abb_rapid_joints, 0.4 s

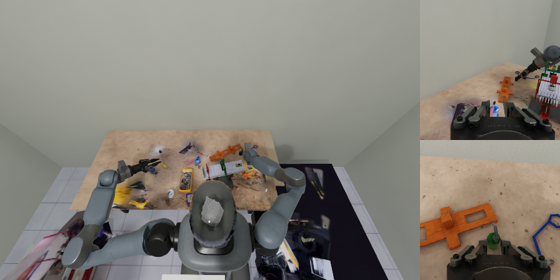R joints 12 52 -71 67 106 -18 27, 724 -240 17, 64 5 -76, 7 -100 0, 22. L joints 98 -16 -68 -95 -61 10 58, 468 362 294, 59 -73 -35, -78 -63 0, 24. Camera -122 -9 1254, 62 3 -78, 1 -100 -3
T_ROB_R: MoveAbsJ [12.5,52.1,-70.7,67.4,106.1,-18.3,26.6], vmax, fine, tool0;
T_ROB_R: g_MoveTo 22.4;
T_ROB_L: MoveAbsJ [98.2,-16.1,-67.5,-94.6,-60.7,9.7,57.6], vmax, fine, tool0;
T_ROB_L: g_MoveTo 23.9;

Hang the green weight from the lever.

T_ROB_R: MoveAbsJ [14.6,50.0,-70.2,70.8,106.9,-20.9,27.7], vmax, fine, tool0;
T_ROB_R: g_MoveTo 0.0;
T_ROB_L: g_MoveTo 25.1;
